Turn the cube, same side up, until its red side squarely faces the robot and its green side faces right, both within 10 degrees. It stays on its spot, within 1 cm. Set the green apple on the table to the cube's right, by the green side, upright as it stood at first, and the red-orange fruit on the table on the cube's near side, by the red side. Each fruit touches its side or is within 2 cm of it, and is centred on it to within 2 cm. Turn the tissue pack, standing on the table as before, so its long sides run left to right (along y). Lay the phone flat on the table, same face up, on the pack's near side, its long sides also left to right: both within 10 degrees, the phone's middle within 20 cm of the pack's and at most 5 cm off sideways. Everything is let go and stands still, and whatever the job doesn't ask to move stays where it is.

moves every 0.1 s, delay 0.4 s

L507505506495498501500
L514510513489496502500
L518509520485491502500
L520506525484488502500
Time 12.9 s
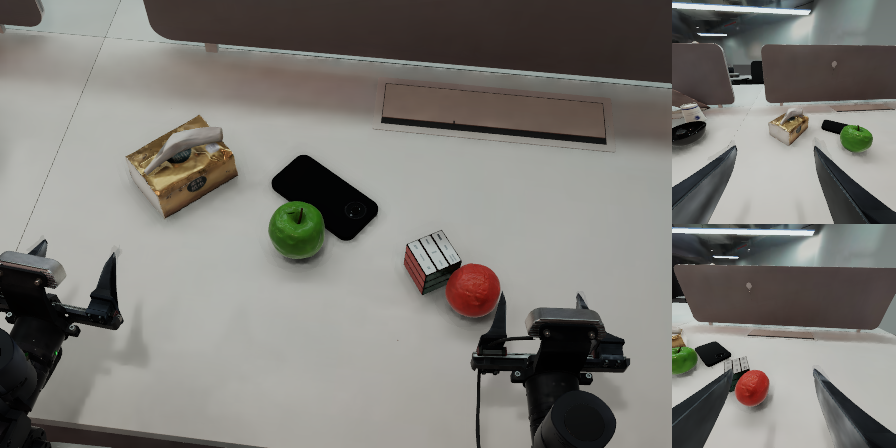C558 R561699350502503600600498498088 L424701365519504598598498481088

L526511531479486501500
L531516535474484500500
L536523538469483499500
L538529537466482498500
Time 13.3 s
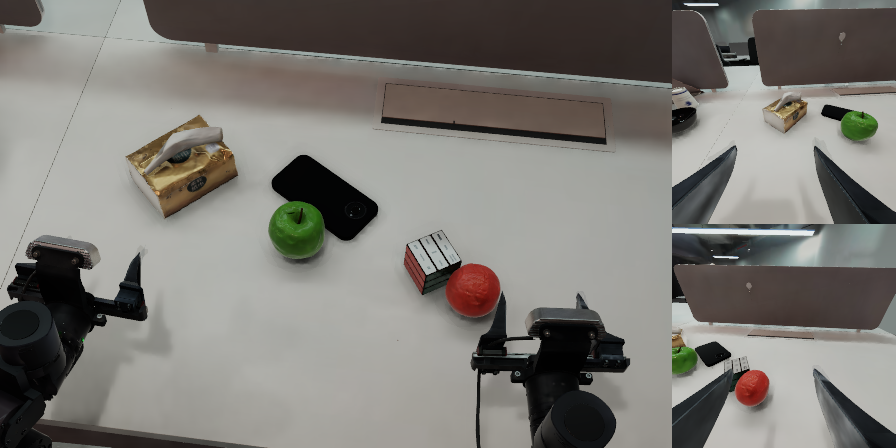C558 R561699350502503600600498498088 L433708371513528595599501486088

L533529530468484498500
L527526523472486497500
L518519514479490498500
L511513509485493498500
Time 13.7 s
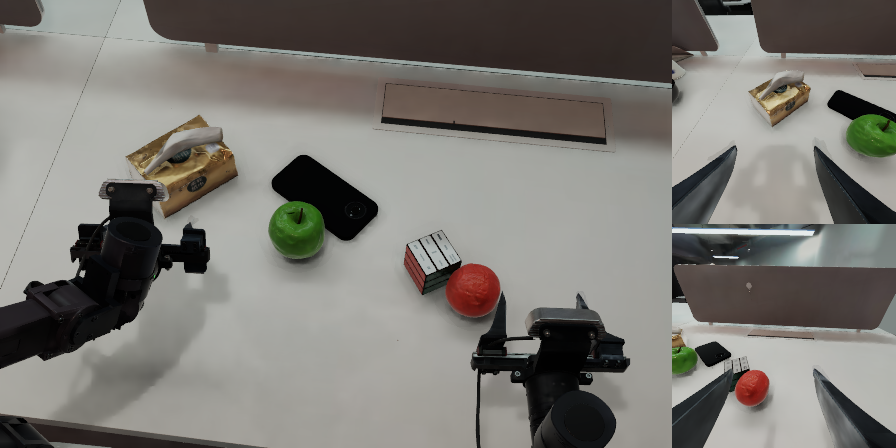C558 R561699350502503600600498498088 L449714387496561579600501504088

L503506503492496499500
L499502500497498500500
L498499499
L498498499
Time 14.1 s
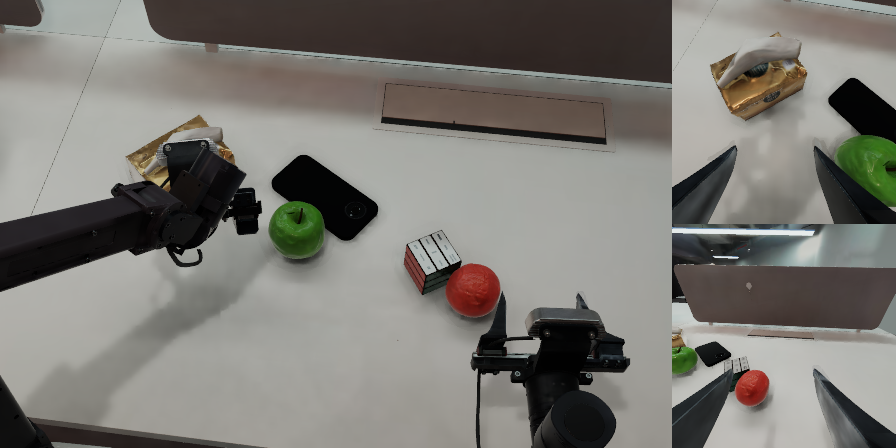C558 R561699350502503600600498498088 L458721395489581557599502516088

L498498500
L498498500
L498498500
L498499500
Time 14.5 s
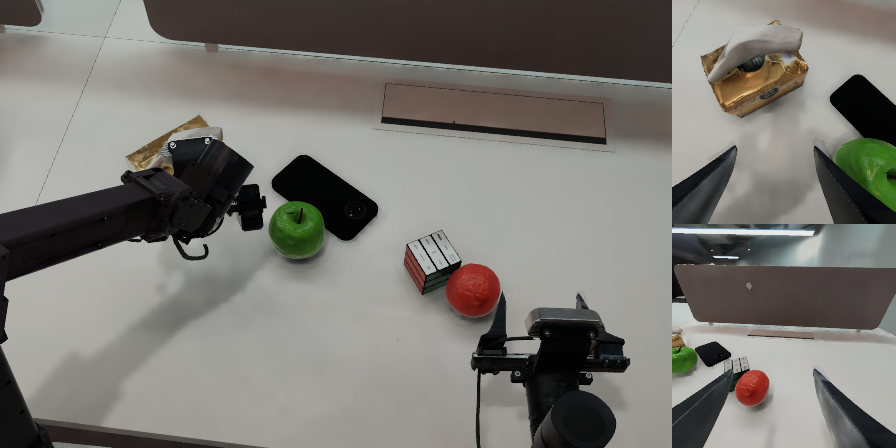C558 R561699350502503600600498498088 L459722396489583555598502517088

hold
L498507506
L498514512
L498524520
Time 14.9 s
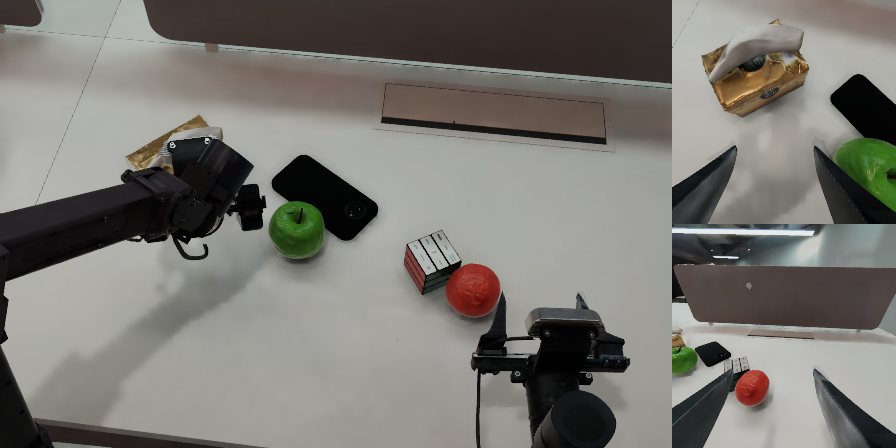C558 R561699350502503600600498498088 L458722395488583555598502518088

L499529522
L496522522
L493512521
L488503519501504499500
L485501516500507499500
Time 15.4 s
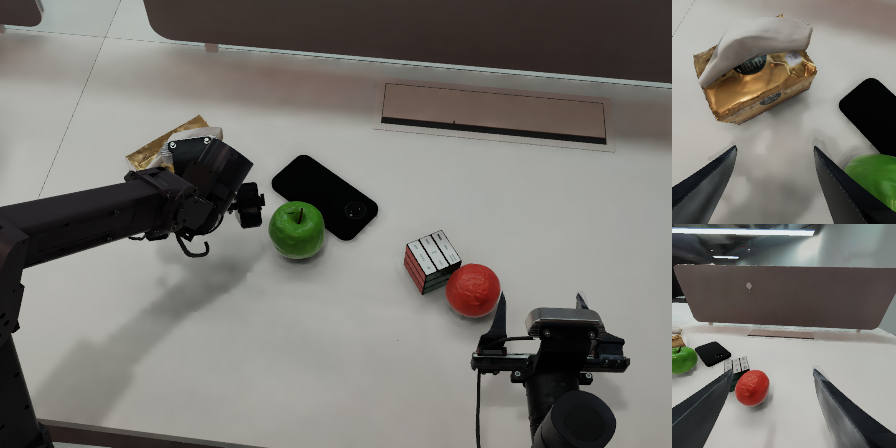C558 R561699350502503600600498498088 L457730401486583555598503520088

L483501514500510499500
L483500514500511499500
L485499516501511499500
L486498518501511500500
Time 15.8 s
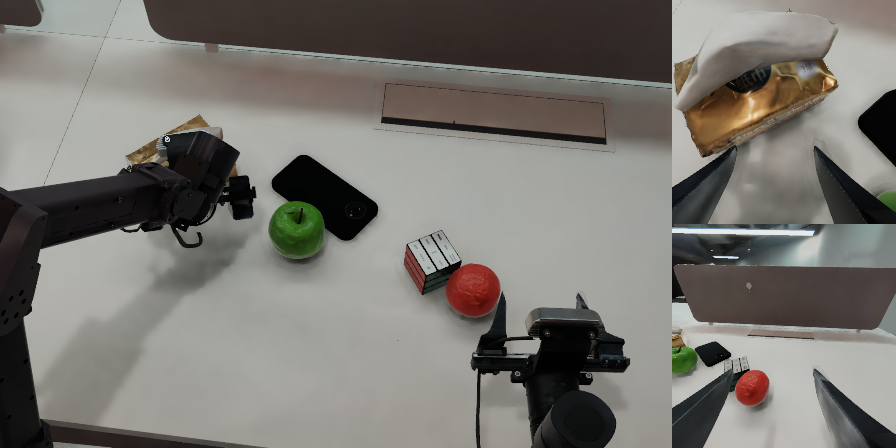C558 R561699350502503600600498498088 L451733409489583555599503516088

L488498520501511500500
L490499521501511499500
L492499522501511499500
L494499524501511499500
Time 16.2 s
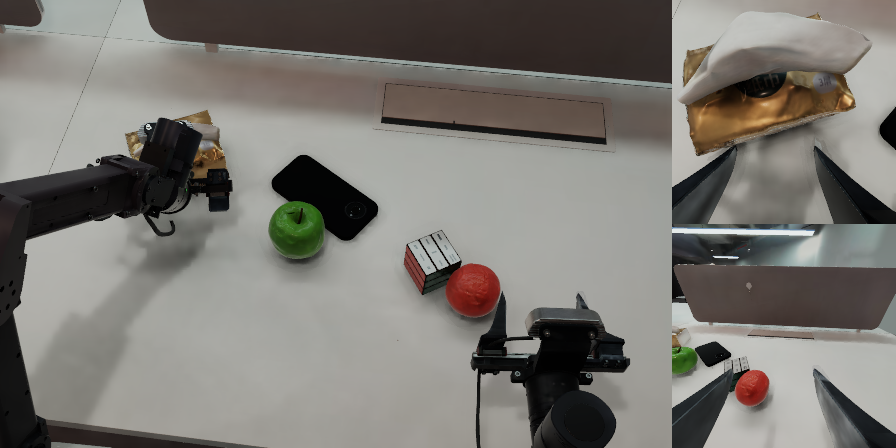C558 R561699350502503600600498498088 L444733413494583555600502507088

L498499522501509499500
L502500518500506499500
L503501509500504500500
L503501503
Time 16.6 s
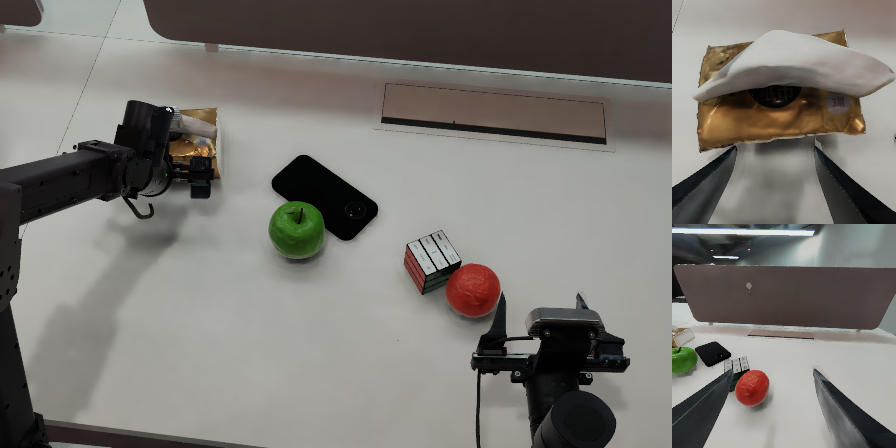C558 R561699350502503600600498498088 L439733421500583556600502496088

L503500501
L503500501
L503501501
L503500501
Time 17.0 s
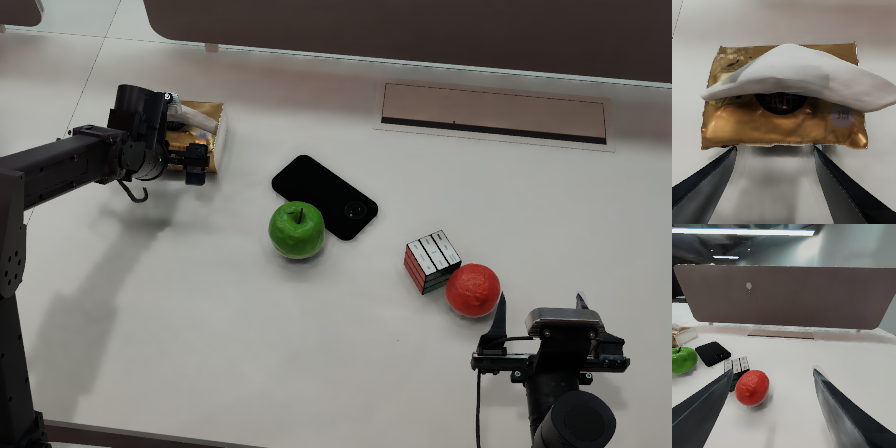C558 R561699350502503600600498498088 L439733425502583556600503492088

L502500501
hold
hold
R496503504494498500500 L500494493
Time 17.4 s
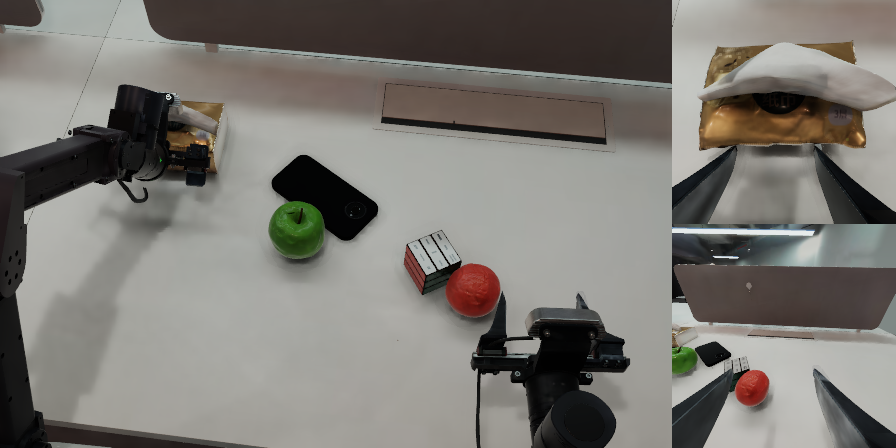C558 R561699350502503600600498498088 L439733425503583555600502491088

R493505508489497500500 L499490485
R486507516480493500500 L492481470504500499500
R481510521472491500500 L486474460507500499500
R477513525467489499495 L479468452512500499500
R476516525464489498495 L475464449515499498500
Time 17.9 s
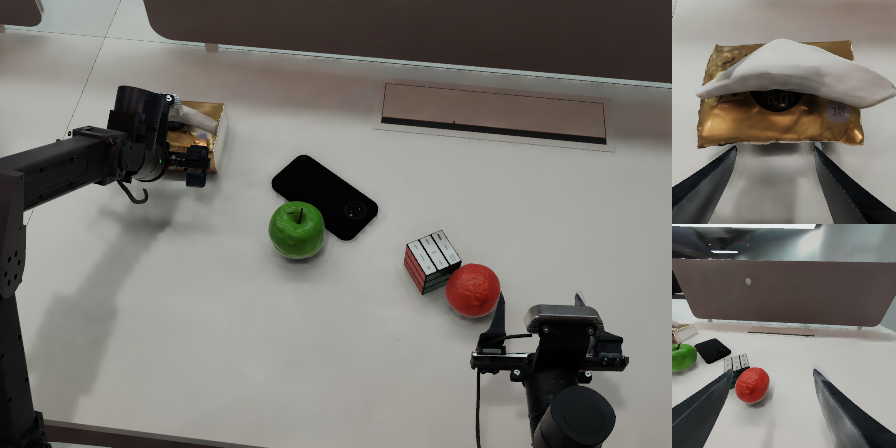C558 R560701352500511599600498500088 L439732423504583556600502491088

R476518524463488496495 L473464447516499498500
R476520522462488494500 L474464447516500498500
R476520520462488493500 L474465447516500499500
R476519519462488492500 L475467446515500499500
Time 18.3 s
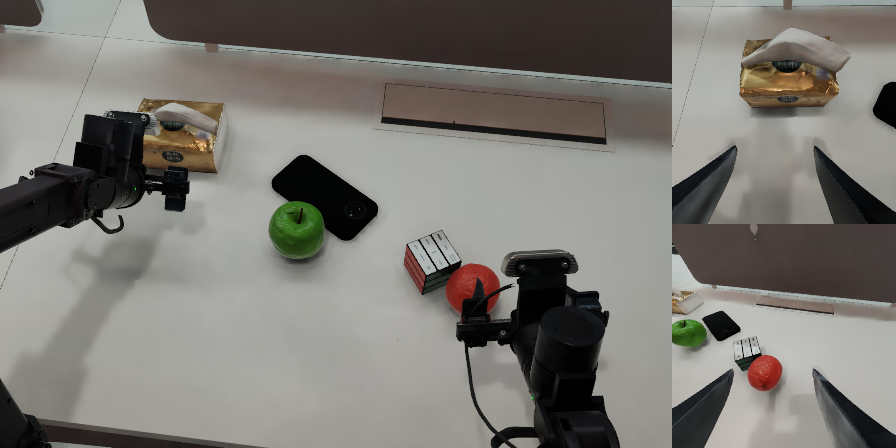C558 R553706362489550586599501512084 L432721405506575566600501491088

R477518517463488490495 L478474452512500499500
R479518515463488489495 L481481457509501499500
R484516510468490489500 L487489469505501500500
R488513506472491489500 L493495478502501500500
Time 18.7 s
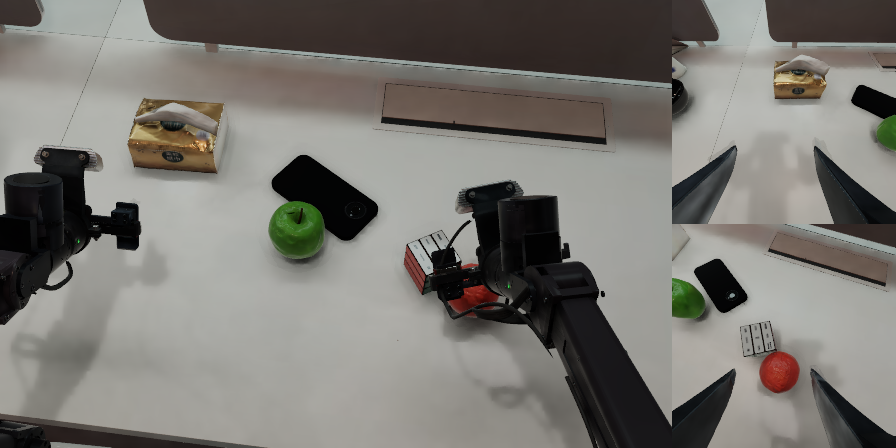C558 R544712373484585551597502526082 L421706384507557582600500492088

R492507501480494492500 L497502488
R495504498485495494500 L499505495
R499501495491498496500 L500505498
R501500495496499498500 L500504499
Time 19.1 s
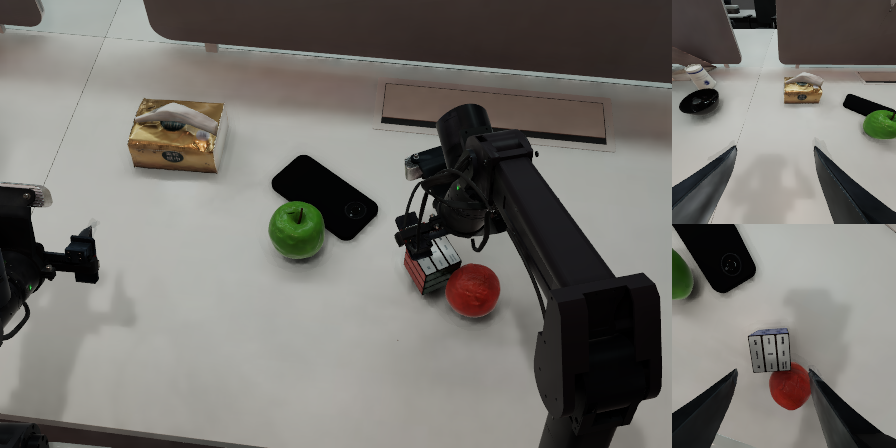C558 R536719382491599512593504538078 L415698372507547588600500492088

R501499495 L500504499
R501498496 L500504499
R501498496 L500503499
R501499496 L500502500
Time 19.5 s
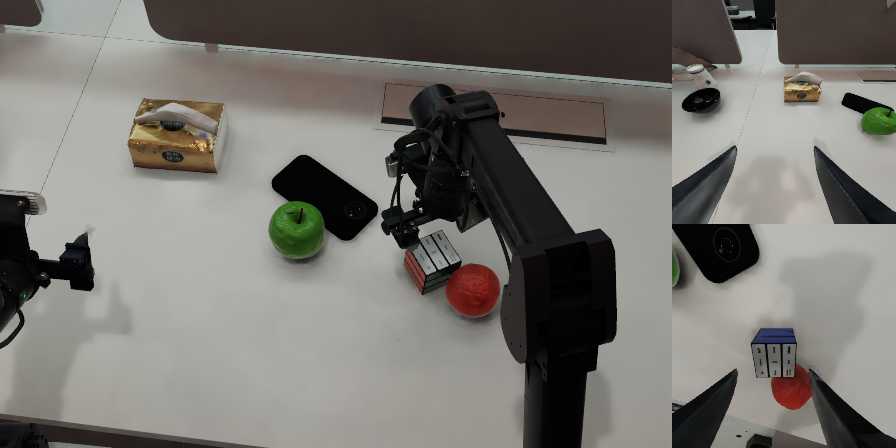C558 R535720382495600500591505540078 L415698371508548587600500491088

R501499497
R500498498
R500498499
hold
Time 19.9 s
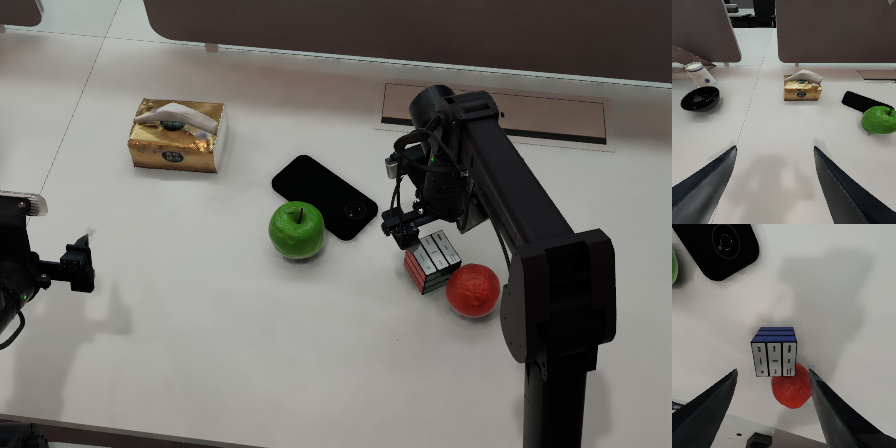C558 R535720382495600499591505540078 L415699371508549587600500491088

hold
hold
hold
R500509501
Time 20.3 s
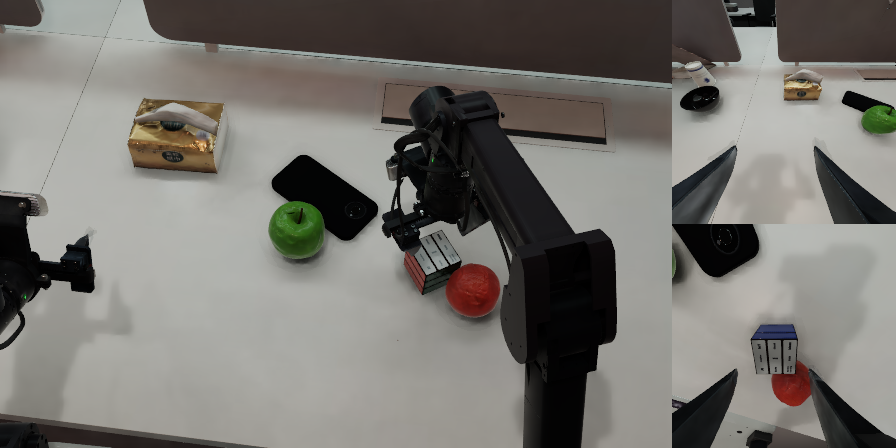C558 R535720381496600499591505540078 L415699371508549587600500491088

R499518501500499500500
R499528502
R499533503
R499530502
R500525502
R500514502
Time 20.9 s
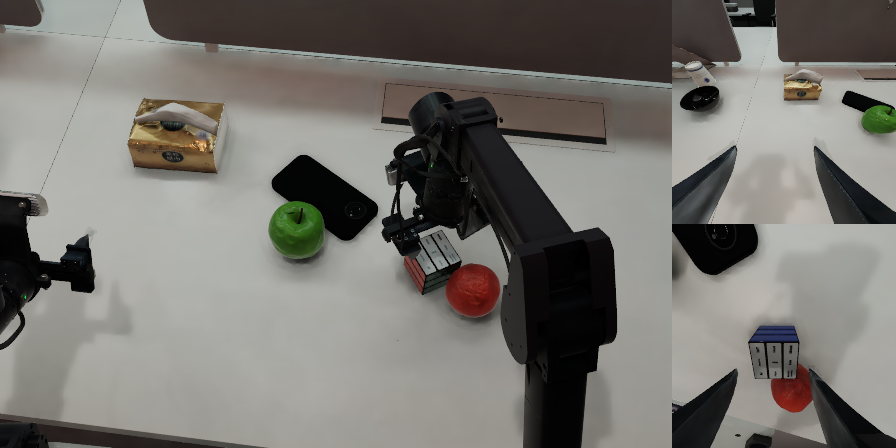C558 R535725381496600499591505541078 L415699371508549587600500491088

R500508502
R500505501
R500505500
R500504500
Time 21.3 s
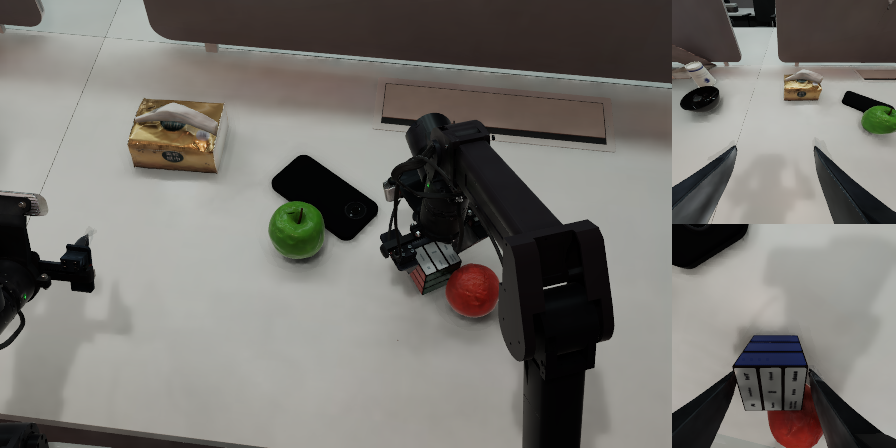C558 R535733381496600499591505541078 L415699371508549587600500491088

R500504500
R500504500
R500502500
hold
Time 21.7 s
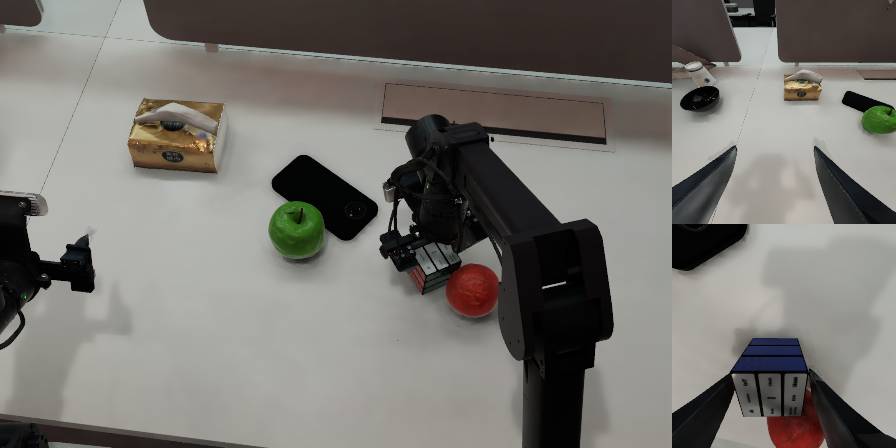C558 R535733381495600499591504541078 L415699371508549587600500491088

hold
hold
R500500500500500500460
R500500500500500500460
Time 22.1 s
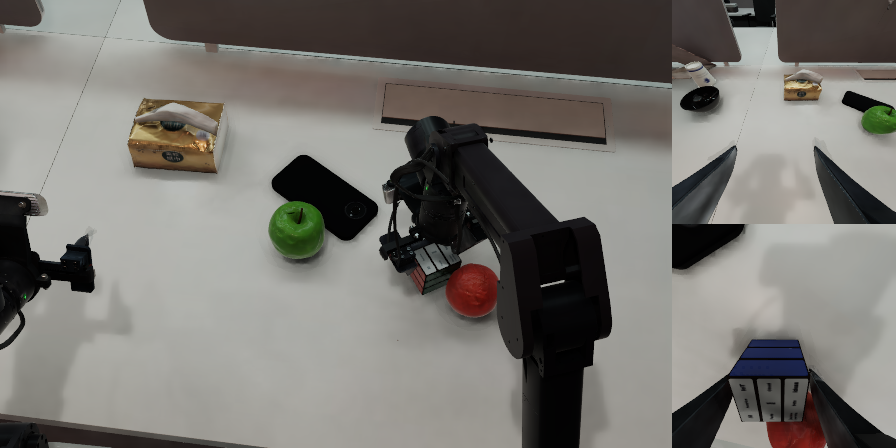C558 R535734381496600499591505541078 L415699371508549587600500491088

R500500500500500500460
R500500500500500500460
R500500500500500500460
R500500500500500500460
R500496500500494500490
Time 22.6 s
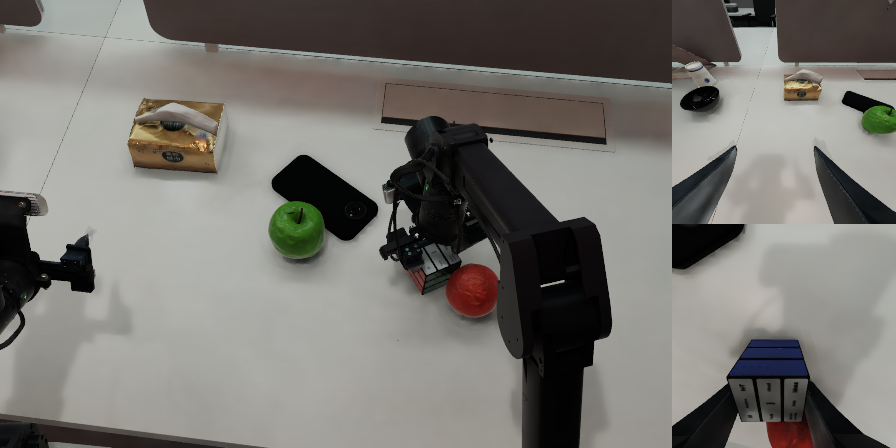C558 R535734381496600499591504541057 L415699371508549587600500491088

R500491500500488500490
R500492500500476500490
R500494500500468500490
R500496500500462499490
